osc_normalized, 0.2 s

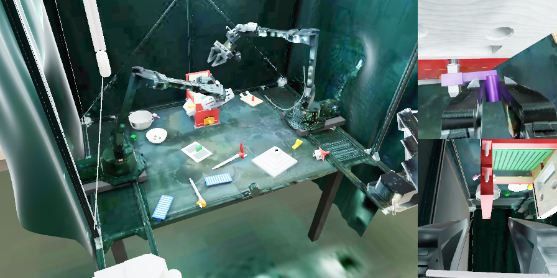R 314 -79 283, 0 70 -71, -100 1 1, 46. L 139 -38 143, 64 -26 -72, -6 -95 29, 17. Camera -1021 484 936, 73 -30 -62, -38 -93 0

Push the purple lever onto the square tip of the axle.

[0.000, 0.000, 0.000, 0.000, 0.000, 0.000, -0.67, 0.004, -0.007, -0.013, 0.085, 0.001, -0.007, 1.00]
